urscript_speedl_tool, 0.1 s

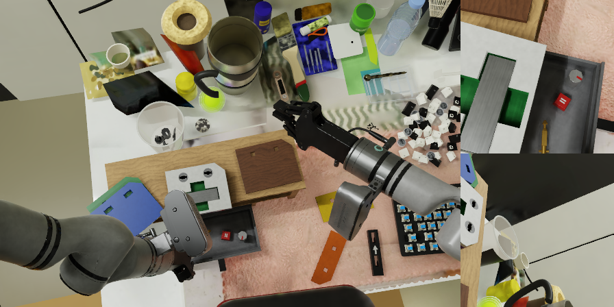R 83 767 286, -75 28 60, 0 -91 42, 12. L -76 924 72, 27 96 9, 42 -3 -90, 5. Camera 989, 0 96 27, 100 0 0

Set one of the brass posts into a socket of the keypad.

speedl(in_tool([0.105, -0.004, 0.051, 1.04, -0.20, 0.88]), a=5) # right
rq_move(211) # right
speedl(in_tool([-0.004, 0.030, -0.083, -0.10, 0.16, -1.30]), a=5) # left
rq_move(255) # left
